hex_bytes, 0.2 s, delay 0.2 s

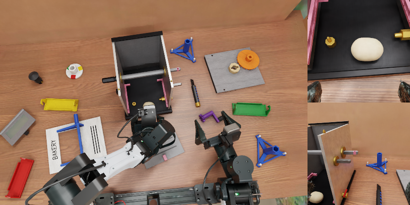R 184 732 203, -33 0 95, 94 8 33, 92. L -34 879 246, -8 66 75, 100 1 9, 79. Camera 947, -1 94 34, 100 1 0

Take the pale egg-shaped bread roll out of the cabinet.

80080080080080080000080A808802800800800258
